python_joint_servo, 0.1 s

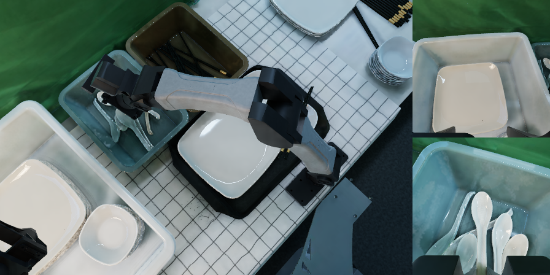R joints 29 131 110 -35 6 9, 484 -47 62, 54 18 -82, 31 -95 0, 12. L joints -1 75 79 -47 0 0, 341 290 254, 74 -2 -67, -3 -100 0, 73. Camera 149 3 778, 18 -19 -97, -70 -71 1
right.servo_j([0.500, 2.279, 1.926, -0.619, 0.098, 0.154])
right.gripper.move(0.012)
left.servo_j([-0.020, 1.304, 1.383, -0.813, 0.007, 0.007])
left.gripper.move(0.073)

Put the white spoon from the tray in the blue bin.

right.servo_j([0.500, 2.279, 1.926, -0.619, 0.099, 0.155])
right.gripper.move(0.000)
